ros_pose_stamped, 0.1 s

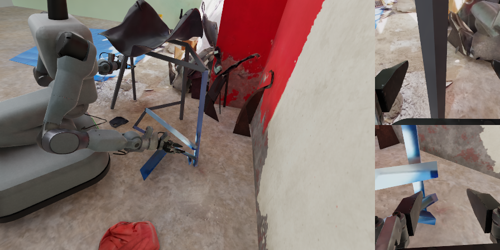R 378 -443 198, 84 -42 -34, -37 -91 20, 54. L 497 455 357, 88 41 -26, 42 -91 0, 93. Camera -152 -1059 1014, 52 59 -62, 79 -61 9
right_pose: {position: {x: 0.3784, y: -0.4431, z: 0.1984}, orientation: {x: 0.811, y: -0.100, z: 0.543, w: 0.191}}
right_gripper: {position: 0.0545}
left_pose: {position: {x: 0.4972, y: 0.4551, z: 0.3574}, orientation: {x: -0.775, y: -0.172, z: -0.595, w: 0.130}}
left_gripper: {position: 0.0931}

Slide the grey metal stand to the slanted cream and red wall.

right_pose: {position: {x: 0.4443, y: -0.4025, z: 0.2844}, orientation: {x: 0.752, y: -0.110, z: 0.616, w: 0.206}}
right_gripper: {position: 0.0550}
left_pose: {position: {x: 0.4972, y: 0.4551, z: 0.3571}, orientation: {x: -0.775, y: -0.171, z: -0.595, w: 0.130}}
left_gripper: {position: 0.0920}
